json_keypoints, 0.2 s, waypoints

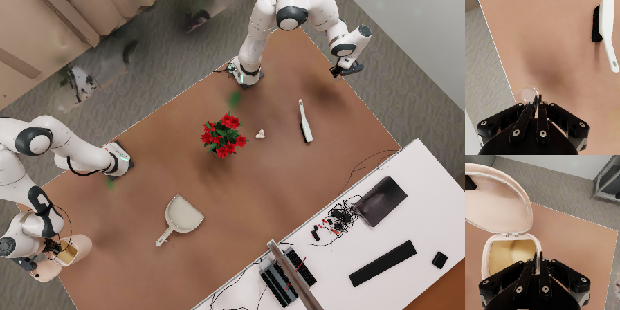R 254 -919 242, 9 -27 -96, -93 -36 2, 9. L 360 908 146, 13 -5 -99, -34 -94 0, 6. Camera 542 -7 1472, -11 8 -99, 58 81 0
{"right": {"points": [243.4, -886.3, 357.3, 267.1, -913.9, 242.1, 240.2, -924.3, 242.6]}, "left": {"points": [344.3, 913.7, 264.9, 355.6, 896.0, 146.0, 364.5, 920.4, 146.1]}}

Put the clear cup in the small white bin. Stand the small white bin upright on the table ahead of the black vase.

{"right": {"points": [268.4, -858.9, 363.0, 292.6, -881.9, 247.3, 275.1, -891.7, 247.3]}, "left": {"points": [339.7, 887.7, 291.2, 348.9, 872.2, 172.1, 355.9, 891.0, 171.9]}}
